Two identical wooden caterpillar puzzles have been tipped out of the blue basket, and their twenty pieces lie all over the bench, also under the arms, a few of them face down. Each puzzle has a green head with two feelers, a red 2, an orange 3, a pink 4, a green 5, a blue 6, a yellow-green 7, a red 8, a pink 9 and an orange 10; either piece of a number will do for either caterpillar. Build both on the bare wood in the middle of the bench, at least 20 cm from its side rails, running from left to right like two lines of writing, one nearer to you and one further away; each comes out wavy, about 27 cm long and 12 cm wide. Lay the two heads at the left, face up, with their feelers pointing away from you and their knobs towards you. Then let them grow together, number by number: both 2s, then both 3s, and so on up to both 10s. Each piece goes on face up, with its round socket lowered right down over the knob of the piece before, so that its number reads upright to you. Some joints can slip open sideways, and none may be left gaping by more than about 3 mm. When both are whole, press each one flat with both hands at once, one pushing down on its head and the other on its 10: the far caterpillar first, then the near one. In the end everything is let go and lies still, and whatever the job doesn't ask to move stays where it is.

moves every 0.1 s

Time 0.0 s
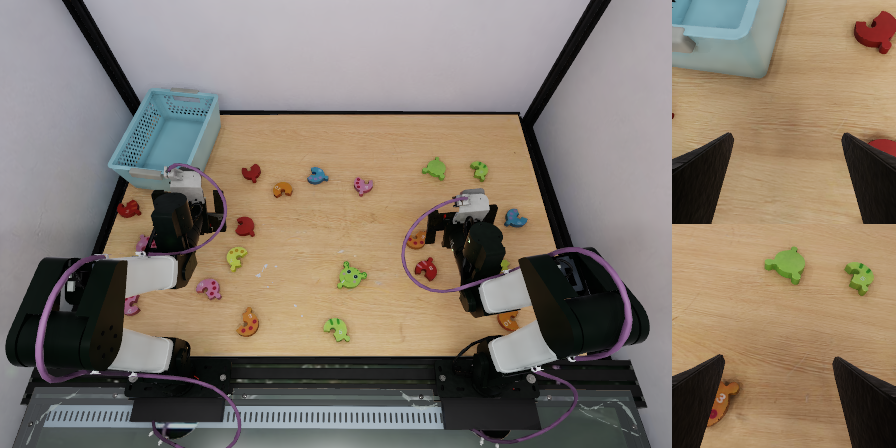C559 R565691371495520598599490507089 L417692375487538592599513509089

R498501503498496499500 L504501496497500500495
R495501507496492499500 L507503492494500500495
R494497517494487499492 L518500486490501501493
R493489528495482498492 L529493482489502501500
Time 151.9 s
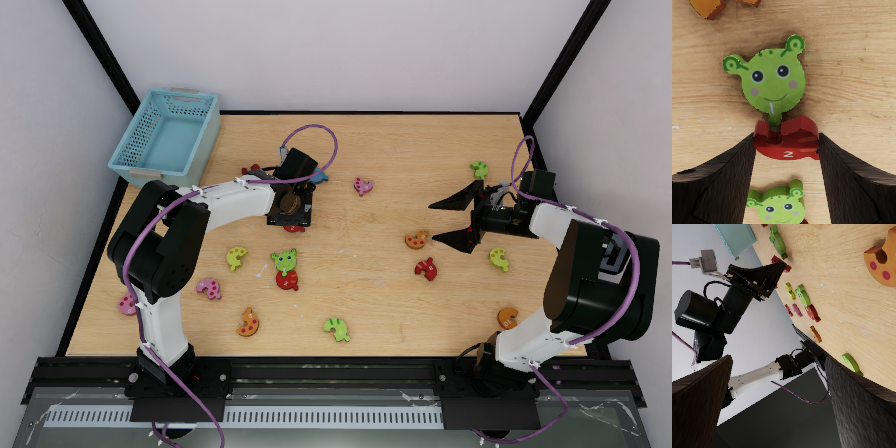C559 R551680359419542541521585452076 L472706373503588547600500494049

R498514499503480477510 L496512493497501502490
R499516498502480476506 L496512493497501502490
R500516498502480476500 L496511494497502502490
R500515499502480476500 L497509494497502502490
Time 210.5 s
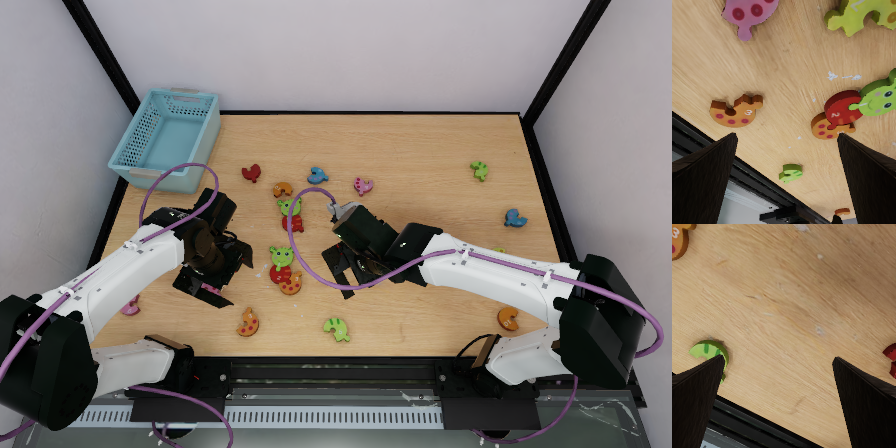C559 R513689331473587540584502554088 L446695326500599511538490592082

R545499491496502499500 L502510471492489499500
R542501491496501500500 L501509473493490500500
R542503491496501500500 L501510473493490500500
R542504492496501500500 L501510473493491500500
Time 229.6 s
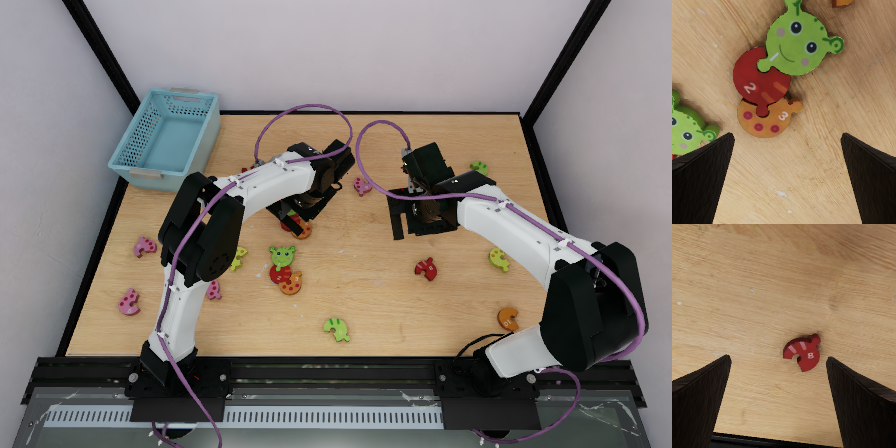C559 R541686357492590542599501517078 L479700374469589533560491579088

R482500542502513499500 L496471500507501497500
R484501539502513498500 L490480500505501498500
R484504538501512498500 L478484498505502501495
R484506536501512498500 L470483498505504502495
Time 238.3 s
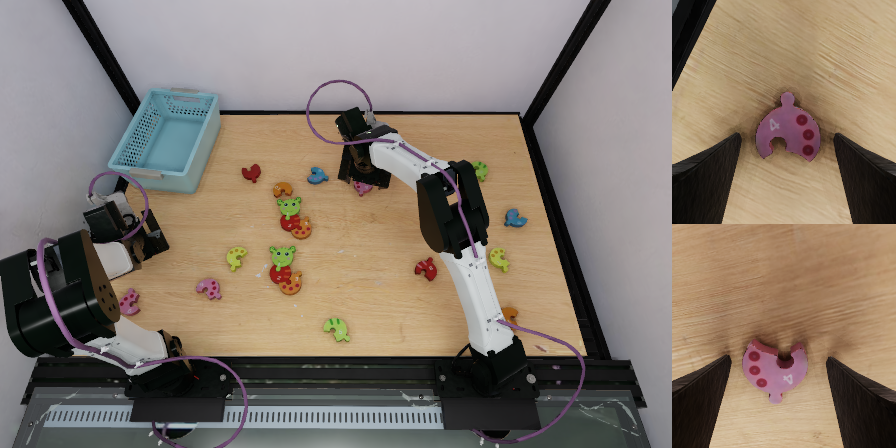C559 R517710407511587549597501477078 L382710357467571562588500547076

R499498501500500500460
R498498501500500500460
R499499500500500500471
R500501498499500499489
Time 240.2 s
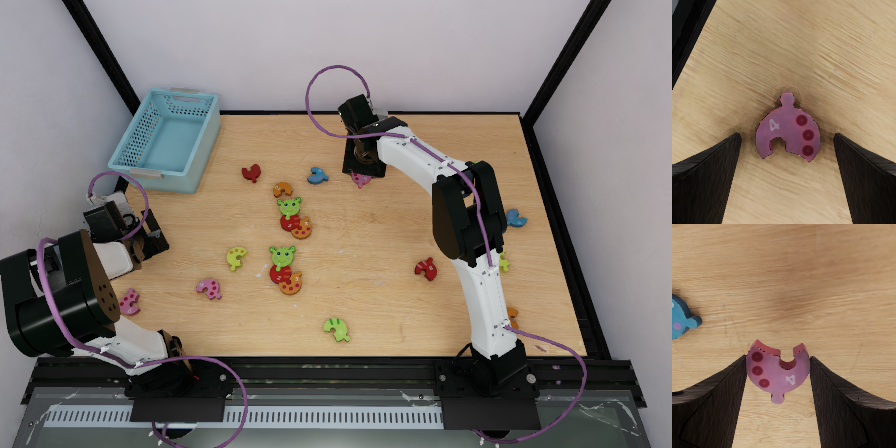C559 R514697404499584554599507492049 L382710357467571562588500547076

R480466487511470506490
R479463488513469506490
R479464488513469507490
R478466488512468506490
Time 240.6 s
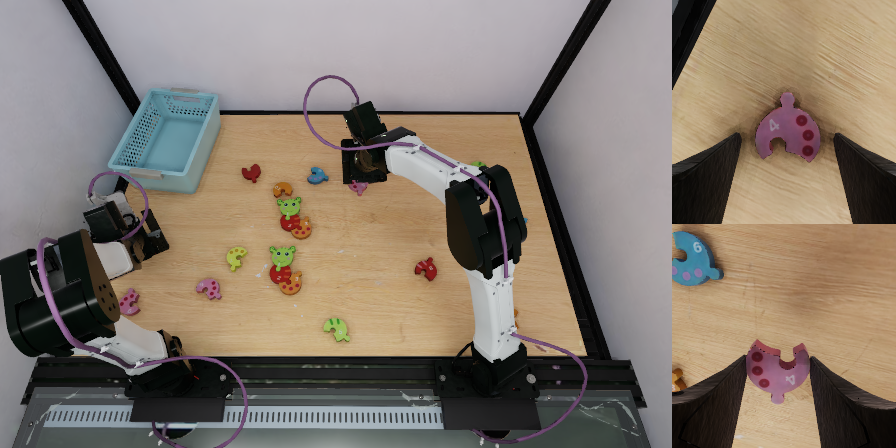C559 R511694397482583553598510518049 L382710357467571562588500547076

R479469487512468506490
R480471486511468506490
R480472483511468506490
R479472483511468507490
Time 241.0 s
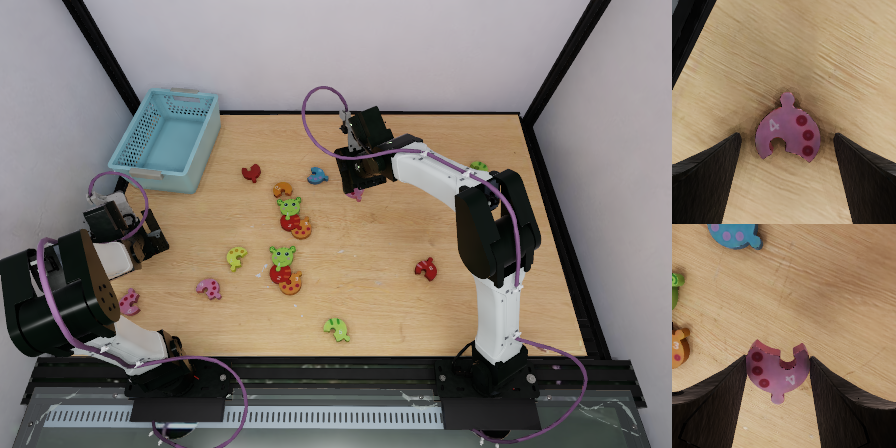C559 R508693391468581549591512540049 L382710357467571562588500547076

R479473483512468507490
R480475481511468507490
R480477481511468507490
R481480479510467507490
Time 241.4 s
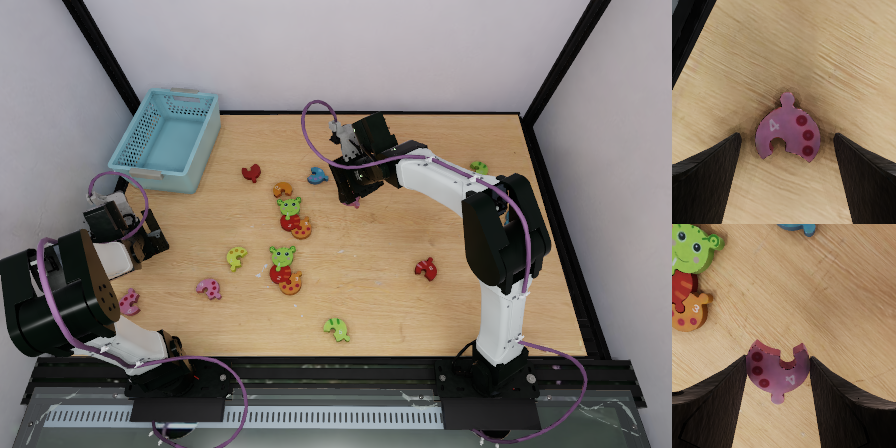C559 R505692385454579541577513562049 L382710357467571562588500547076

R481481477509467507490
R482483475508467507490
R483484473507467507490
R483485472507467507490
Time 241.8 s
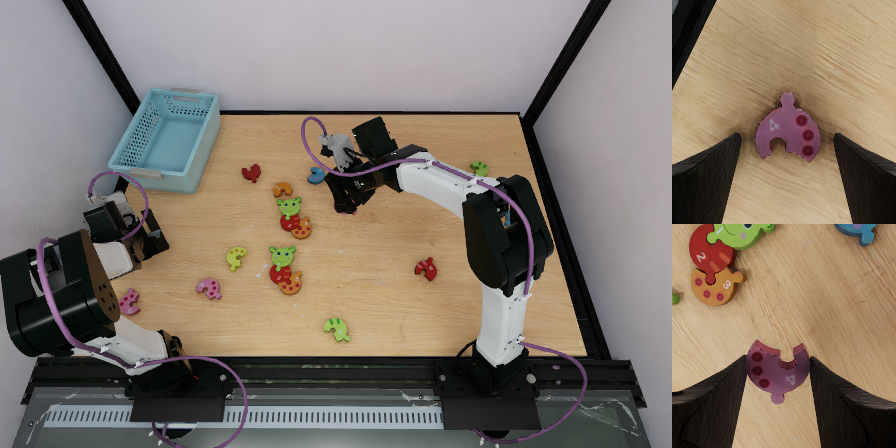C559 R501692379442576528557514581049 L382710357467571562588500547076

R484485472506467507490
R483484473507467507490
R482483474507467508490
R482484475507467508490
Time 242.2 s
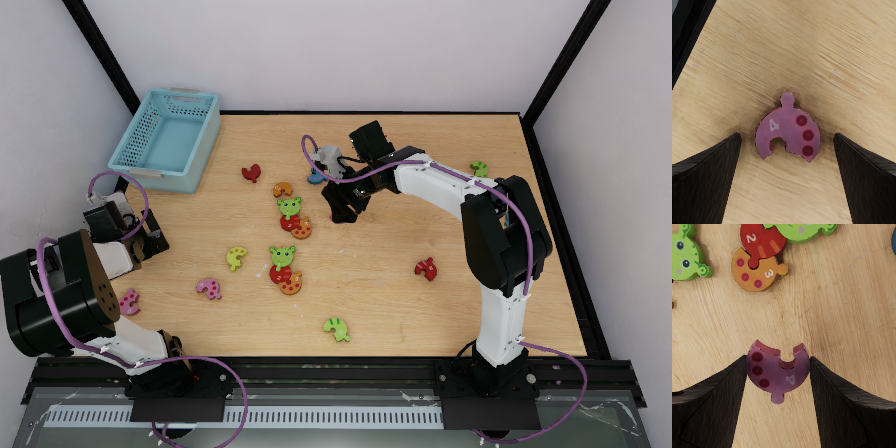C559 R497692371434574511530513594049 L382710357467571562588500547076

R481485475507467509490
R481488476507467509490
R482494475505467509490
R483499473504467508490
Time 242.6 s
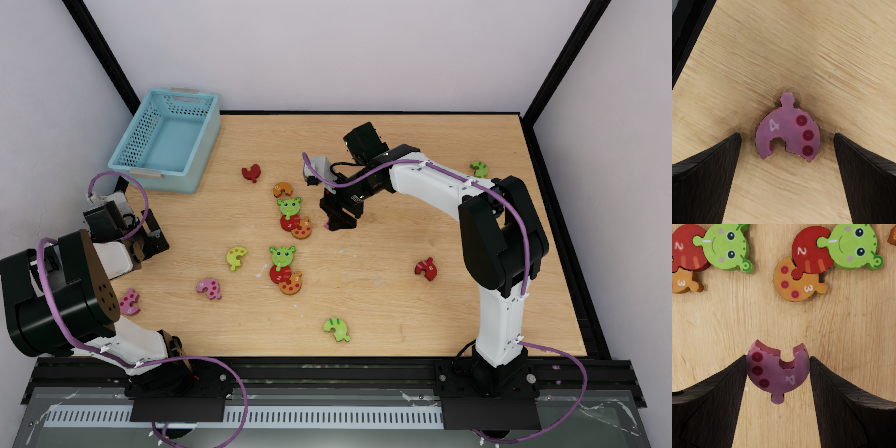C559 R494691365430572498506509599049 L382710357467571562588500547076

R484503472502467507490
R485503471502468507490
R485501471502468508490
R487503470501468508490
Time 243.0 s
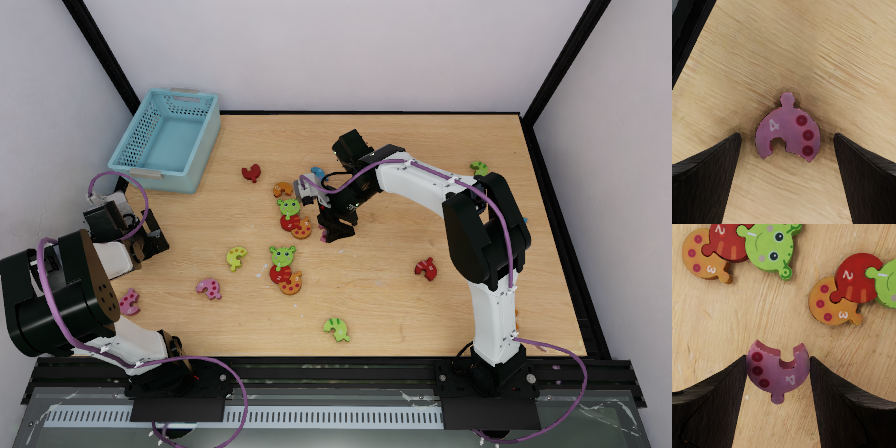C559 R490695358433571478475506597049 L382710357467571562588500547076

R488506470500468508490
R487506470499469508490
R488504469499469508490
R487501471499472508490
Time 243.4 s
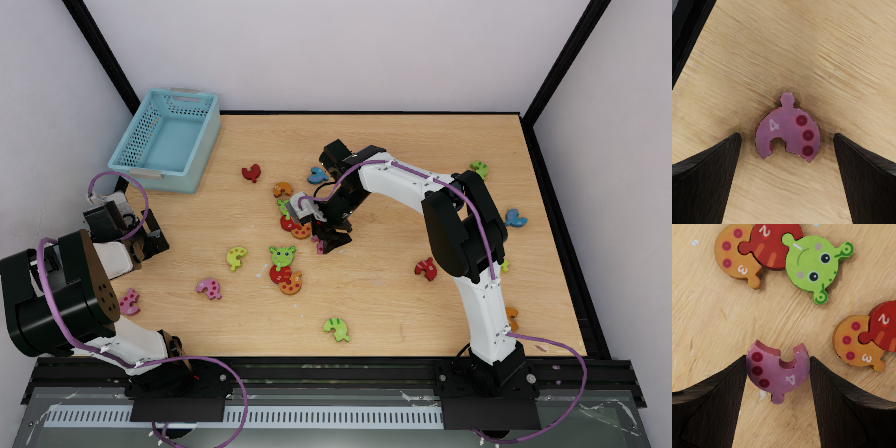C559 R487699352440570461449504586049 L382710357467571562588500547076

R486498473500474509490
R486501477500481508490
R487504480499487508490
R489504485498492507490
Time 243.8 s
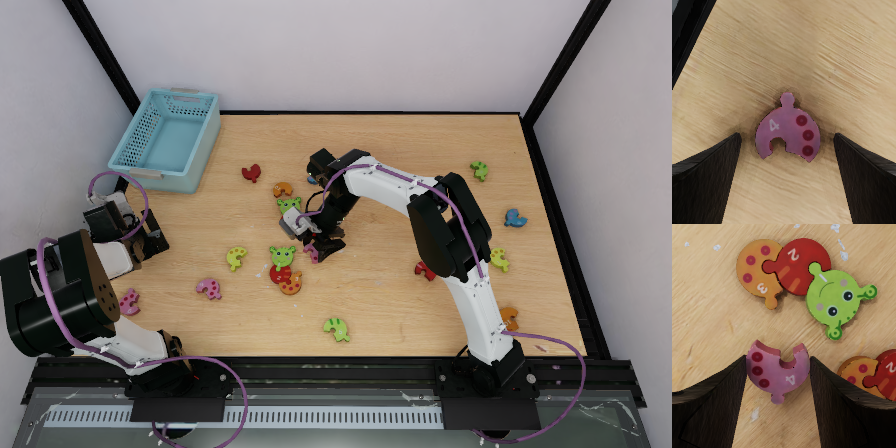C559 R484701347446570454434499575049 L382710357467571562588500547076

R491503487497495506490
R491504486496497505490
R493503487495498505490
R494504485495499504490
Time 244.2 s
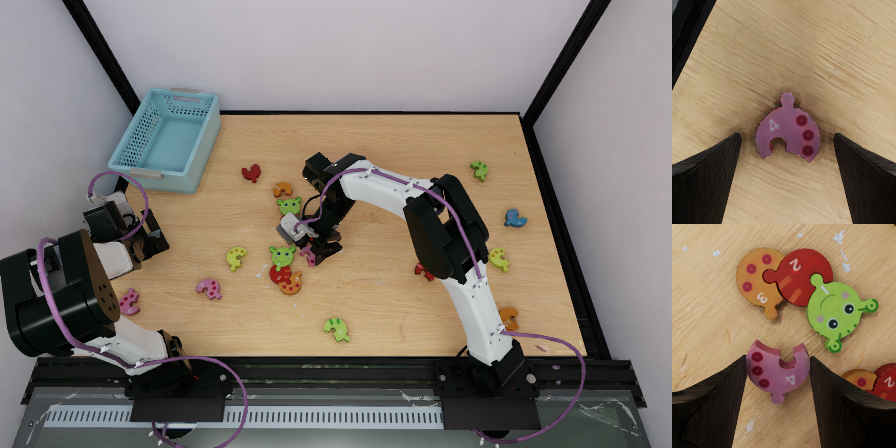C559 R482702346446570453432497574049 L382710357467571562588500547076

R494504486495499504490
R495502487494500504490
R495501487494499504490
R495501487494500504490
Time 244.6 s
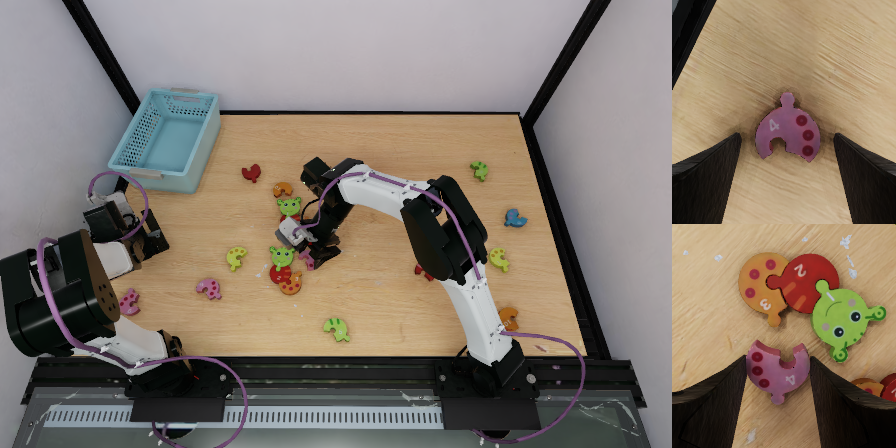C559 R481704344446570453432497573049 L382710357467571562588500547076

R496501486494499503490
R497501485494499503490
R497498487494499503490
R498498489494500503490
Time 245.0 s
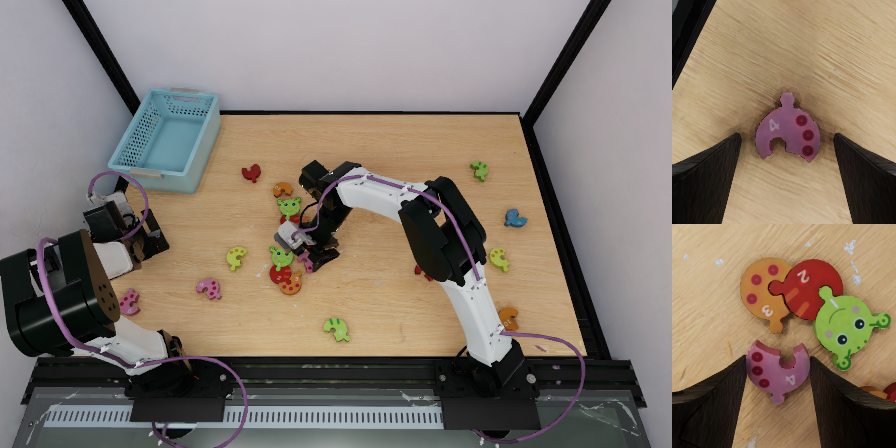C559 R480705343447570452431497572049 L382710357467571562588500547076

R499497490494500503490
R499497491494500503490
R499497491494500503490
R499497492495500503490
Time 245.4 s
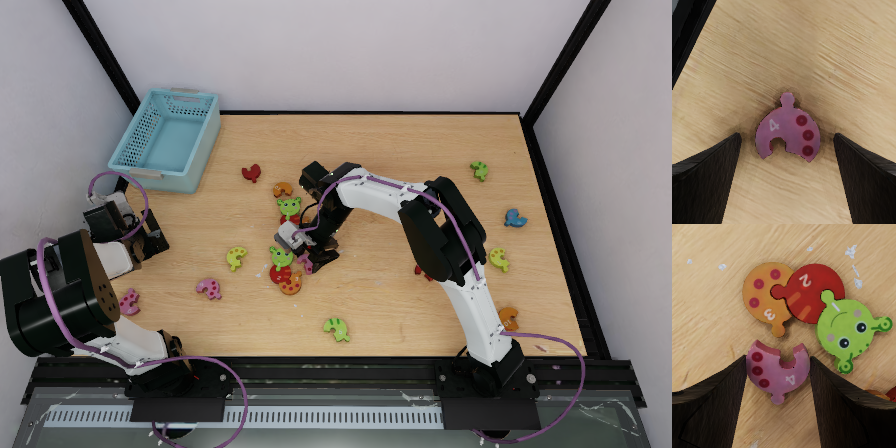C559 R480705342446568450431498572049 L382710357467571562588500547076

R499498494496500502490
R500498496497500502490
R499498499
hold
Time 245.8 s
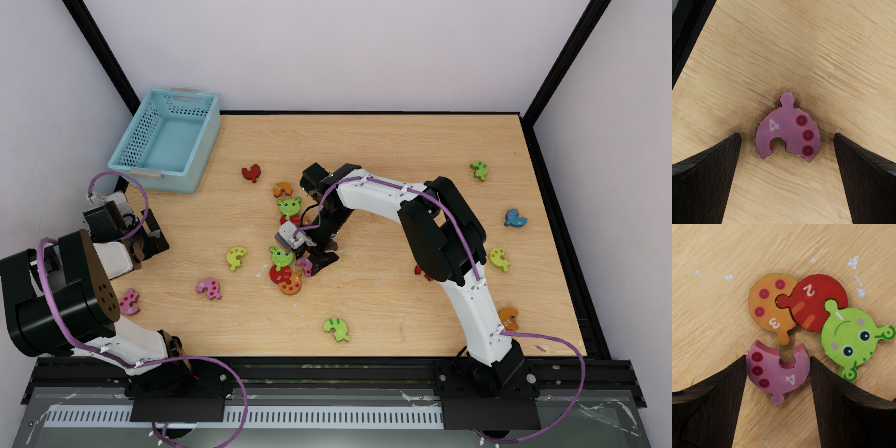C559 R480705340445565448431499573049 L382710357467571562588500547076

hold
R502500501
R502500501
R502500501
hold
R501501499501499499490
R502501498500498498490
R501502498
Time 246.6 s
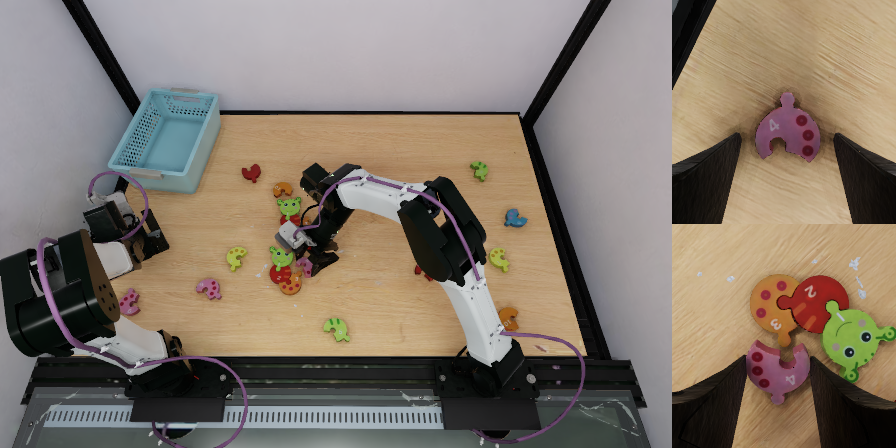C559 R480704340445565447431500572049 L382710357467571562588500547076

R500503500501499499490
R497504500
R495505500
R495506498
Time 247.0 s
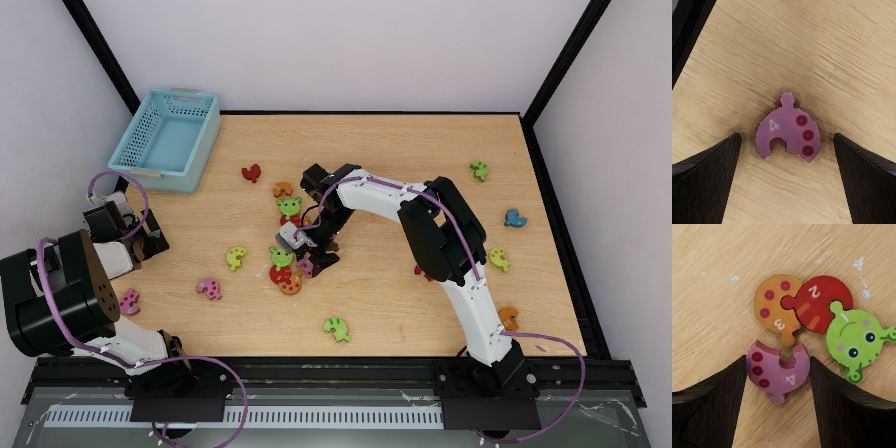C559 R480705340445565447431500572049 L382710357467571562588500547076

R495507497
R495506496
R494504496
R494503497
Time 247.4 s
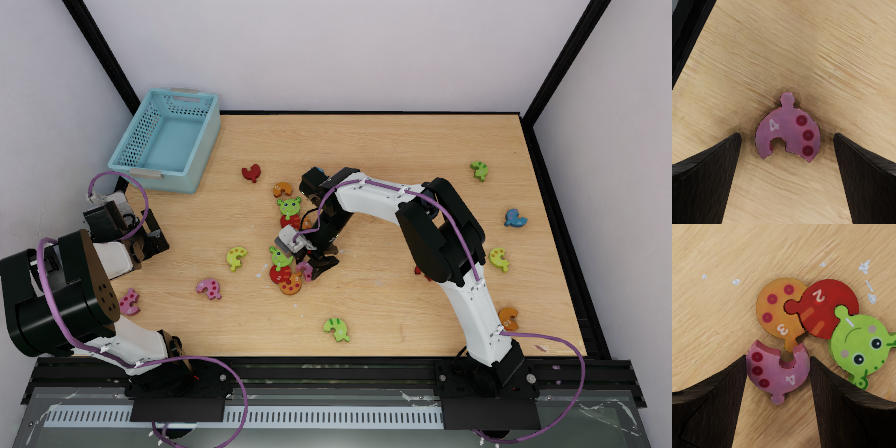C559 R480706338446565447430501572049 L382710357467571562588500547076

R494502498
R495501497
R496501496
R496501496
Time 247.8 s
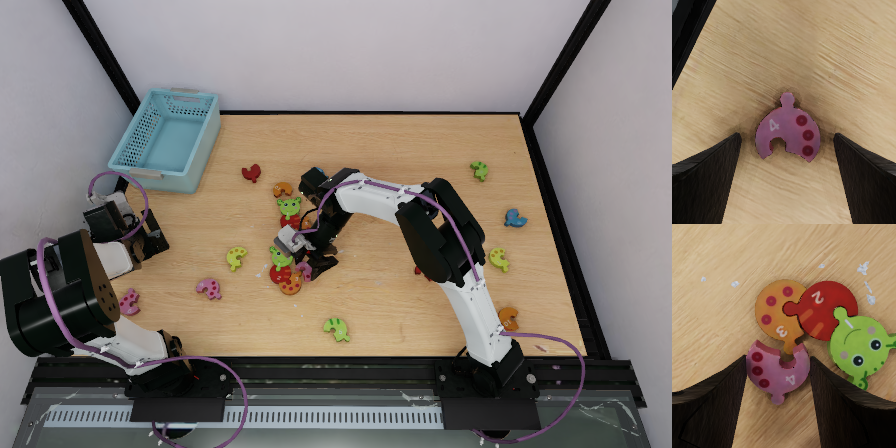C559 R480706338445565447431501572049 L382710357467571562588500547076

R496501496
R496501497
R497501497
R497501497
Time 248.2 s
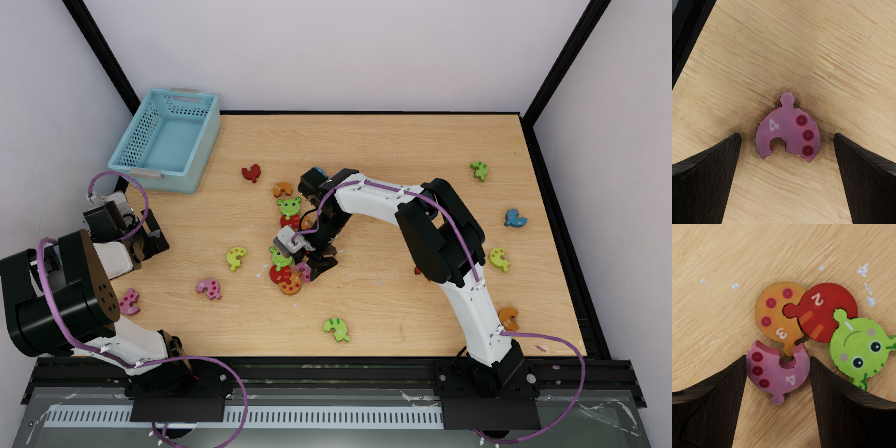C559 R479706338445565447431501572049 L382710357467571562588500547076

R498500498
R499500499
hold
hold
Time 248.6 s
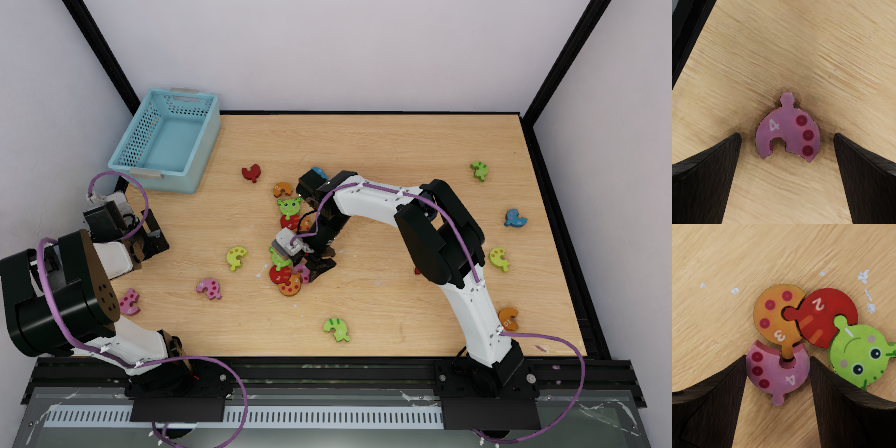C559 R478706337445565447430500572049 L382710357467571562588500547076

hold
hold
hold
hold
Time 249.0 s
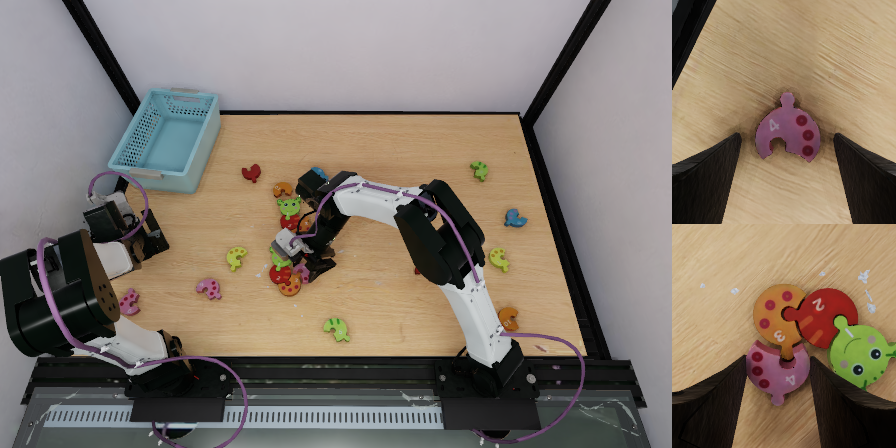C559 R478706337446565447430500572049 L382710357467571562588500547076

hold
R500500502
R500499502
R500501500500500500509
R499502497
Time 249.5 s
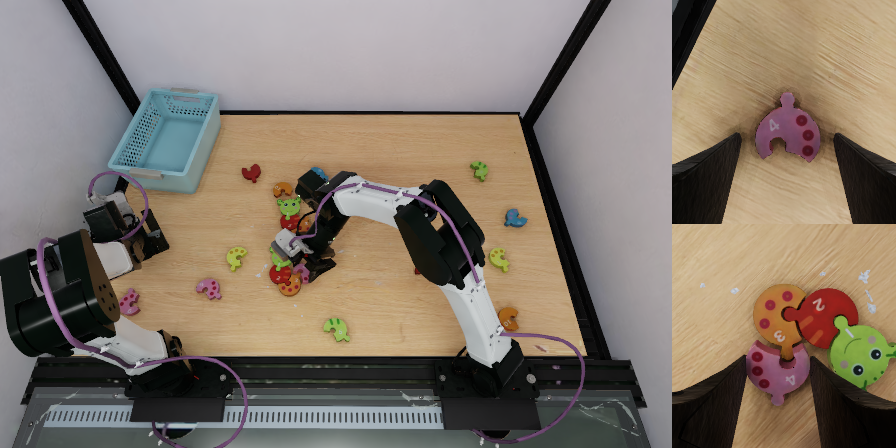C559 R478706337446565447430500572050 L382710357467571562588500547076

R499503497
R499504497500502500500
R499504498
R499504499499504500500
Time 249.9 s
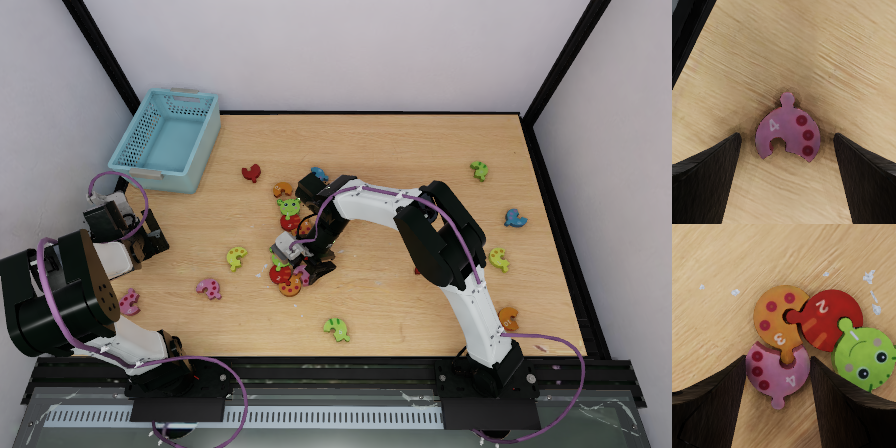C559 R478708336445566448431499572050 L382710357467571562588500547076

R498503500499503500500
R498503500499503500500
R498502500
R498502500
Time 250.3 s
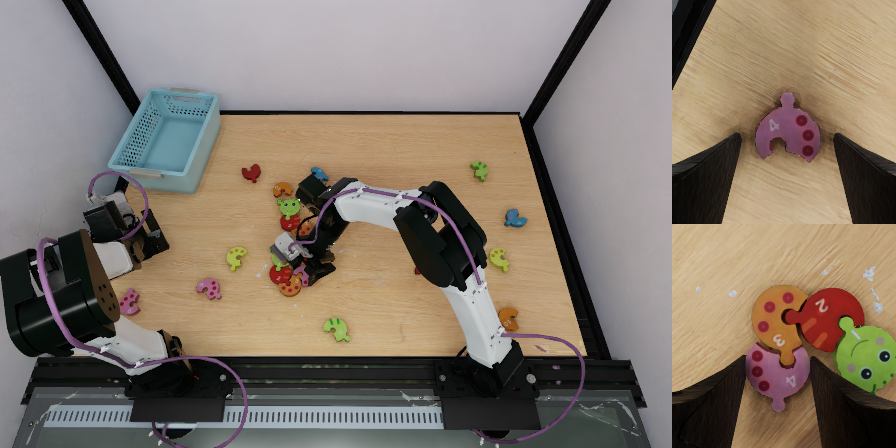C559 R478709336444566449433500574050 L382710357467571562588500547076

hold
R499500500
hold
hold
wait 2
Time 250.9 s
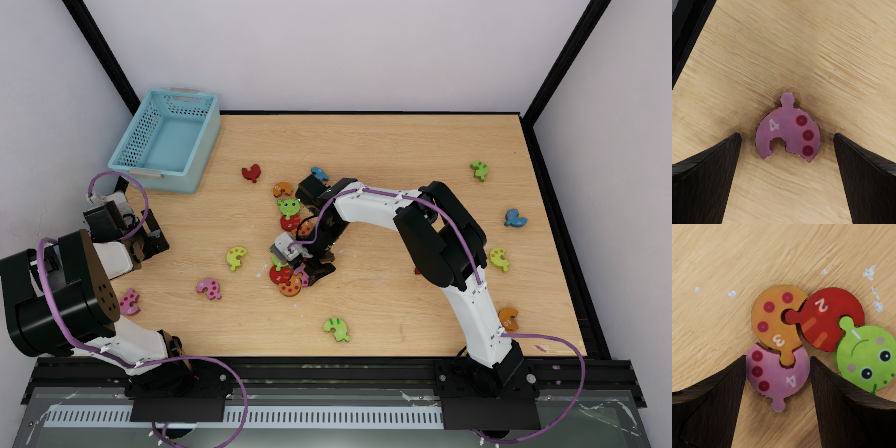C559 R478709336444566449433500574050 L382710357467571562588500547076

R499498500500500501526 L500500500500500500460
R499496500500500501526 L500500500500500500460
R499495500500500501520 L500500500500500500472
R500493500 L500500499500500500487
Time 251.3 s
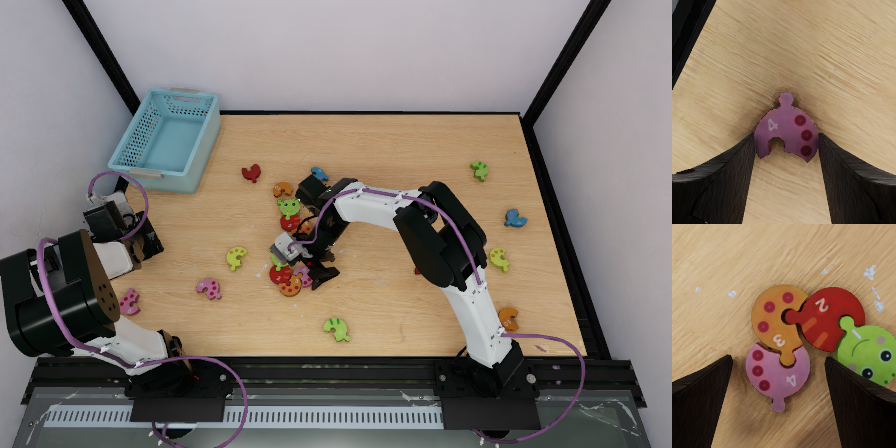C559 R478709336444566449433501574075 L382710357467571562588500547050

R500479505503500504500 L500494499500500500487
R500464509505499506500 L500488499501500501487
R500463510506499506500 L501487499
R500455512507500508500 L498469506507500503490
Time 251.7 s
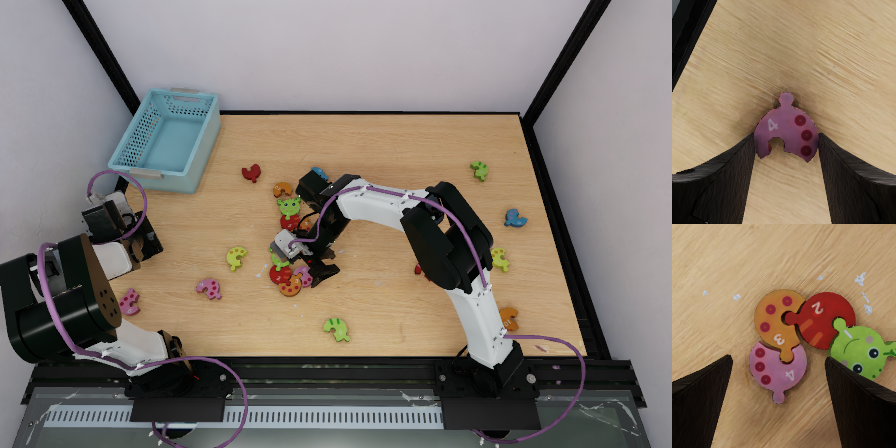C559 R478705336443566450433498574076 L382709356467571562588500547050

R498451515508500509500 L494453512511500506490
R502461508508499504500 L496452513511501506490
R506471501508499500500 L499458512510502505490
R514480489511498493500 L514476508503504502490
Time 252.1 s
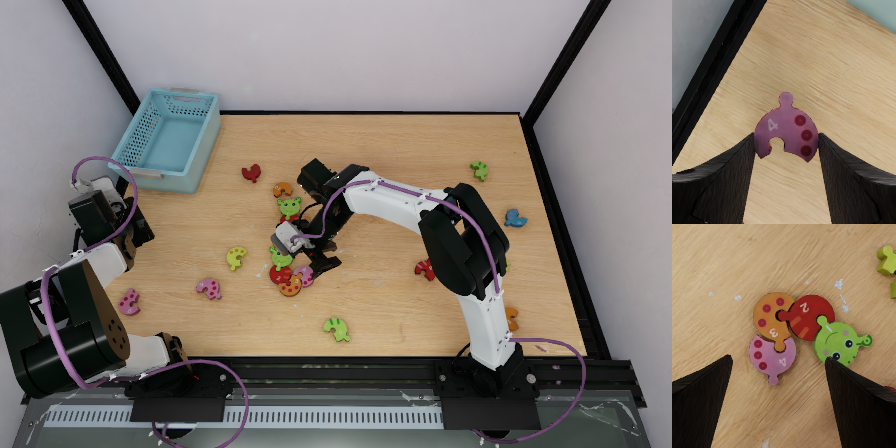C559 R479695337442568455433491574076 L380695360463562570588500547050

R521485479513498489500 L528490504496507500490
R524490470513497486506 L541492507494511500490
R523492468512497486506 L544489509494512501490
R521496473512499486500 L543487508495511501490
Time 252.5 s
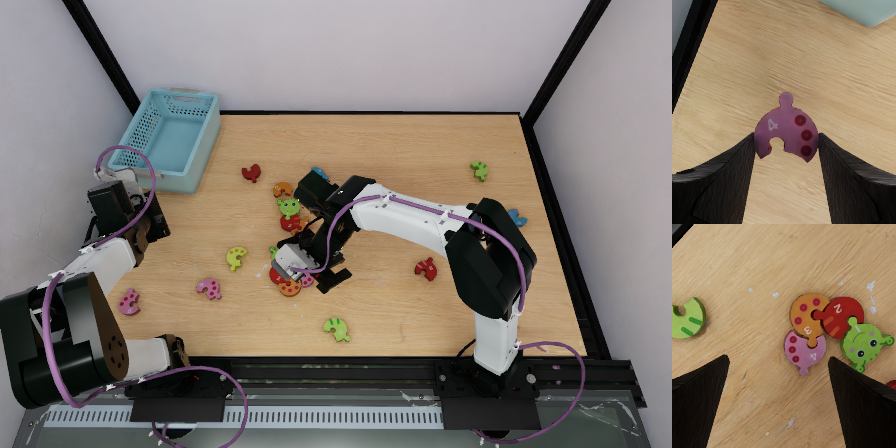C559 R485691327452579461429491569081 L393693363473566570594502535050

R521502478510500487500 L543488508495510501490
R519505480509500488500 L543489508494510501490
R516505482509500489500 L543490508494510500490
R511503489507500492500 L530492506496507500490
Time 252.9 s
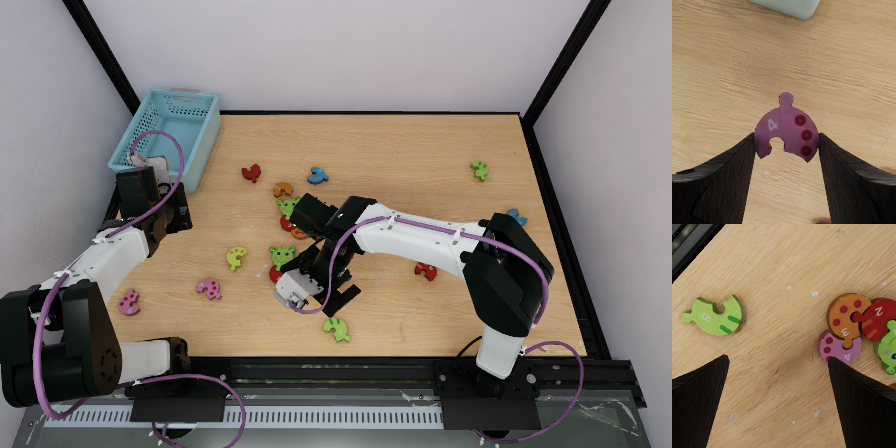C559 R490693319463587467426494567081 L407689367482569571598504521050

R509503490506500494500 L530496505495506500490
R508503491506500494500 L533500505494507500490
R510505488506499494500 L542500508493510500490
R506502491505499496500 L533500507495508500490
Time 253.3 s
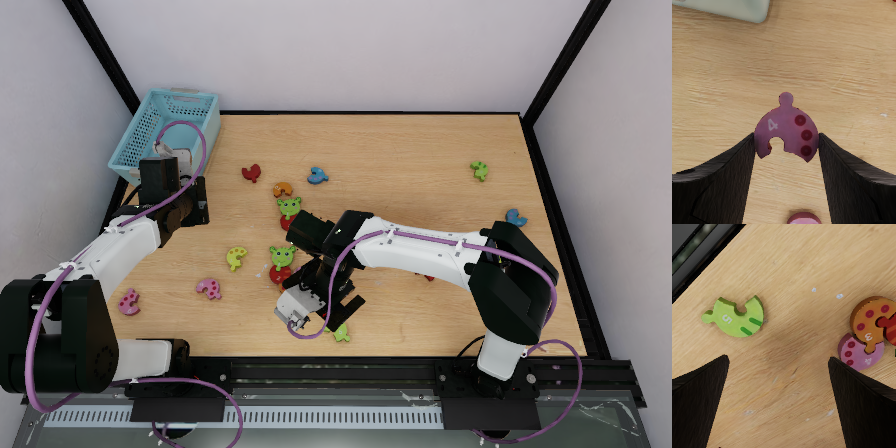C559 R493695315471591470425497566081 L418688369490572569599505509050

R505501493505499497505 L532501507495508500490
R504501495505500497505 L533502507494508500490
R505502492505500496500 L542502510493511501490
R503501493505499498500 L534502507494508500490
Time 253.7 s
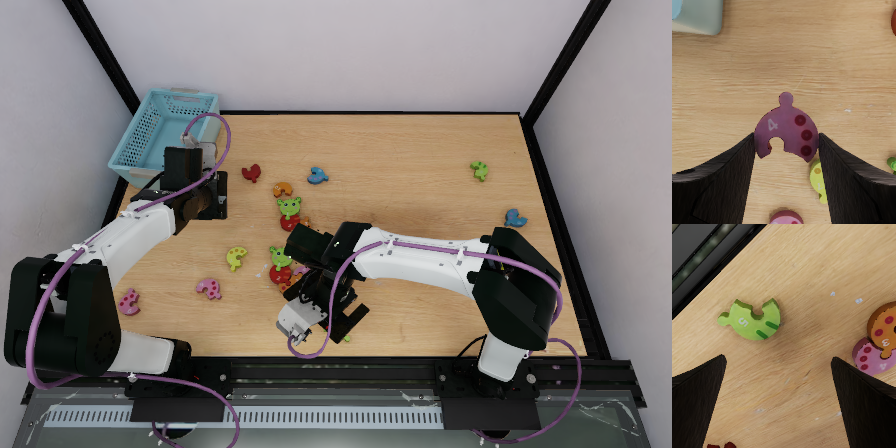C559 R496697311476593473423499564086 L429687373498575566600505498050

R502501495504500498500 L534504506494508500490
R502500497504500499500 L534506504493509500490
R502500496504500499500 L543506507492512500490
R502500496504499499500 L538506505494510500490
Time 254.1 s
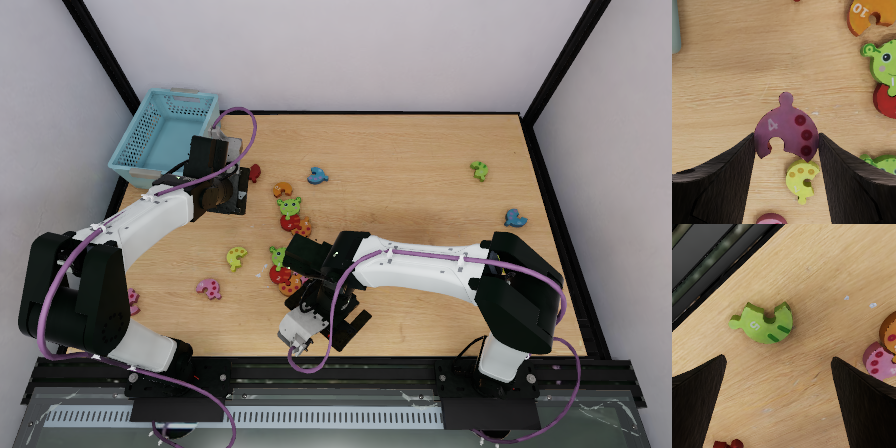C559 R497698309479594475423500564086 L440688376503578562599506487050

R501499496504499499500 L537507505493511500490
R501500497504499499500 L538509505493512500490
R502501496503500499500 L545509508492514501490
R502501498 L537508504493512501490
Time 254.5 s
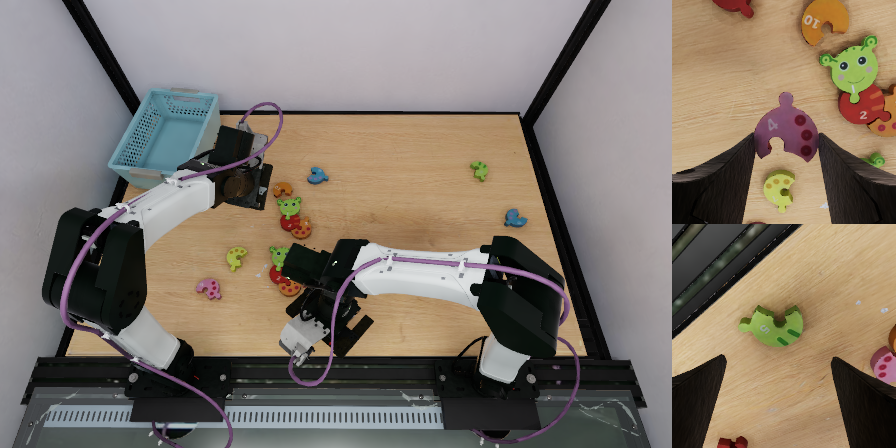C559 R498698307481595477422500563086 L449689379509581558597505478050

R501500498503500499500 L537510502493512501490
R500500498503499499500 L536510502493512501490
R500500497503499499500 L537511505493512501490
R501500496 L542514505492514501490
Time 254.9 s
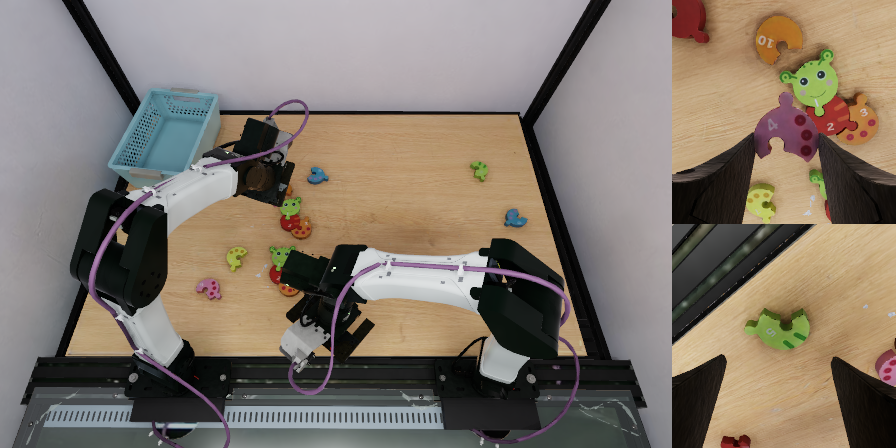C559 R499699305484596478422501562086 L460691382514584553595504468050

R502501496502499499500 L542517503491515502490
L541516503492514502490
R498498500 L540516502492514502490
R498497502 L535514500493513502490
